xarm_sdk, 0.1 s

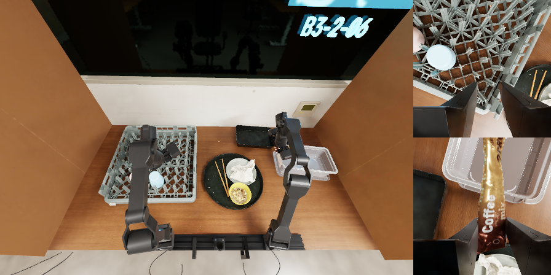R 431 -348 176, 11 -27 -96, -98 -20 -6, 24. L 289 263 267, 37 -6 -93, 49 -84 25, 24. Camera -77 79 901, 63 -2 -78, 0 -100 2
right.set_servo_cartesian([430.5, -348.4, 176.4, -176.5, -16.7, -79.5])
right.set_gripper_position(234)
left.set_servo_cartesian([289.1, 262.8, 266.6, 164.7, -16.1, 34.6])
left.set_gripper_position(240)

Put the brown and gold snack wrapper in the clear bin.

right.set_servo_cartesian([431.6, -436.9, 145.7, -176.5, -16.7, -91.0])
right.set_gripper_position(115)
left.set_servo_cartesian([289.1, 262.8, 266.6, 164.7, -16.2, 34.6])
left.set_gripper_position(239)
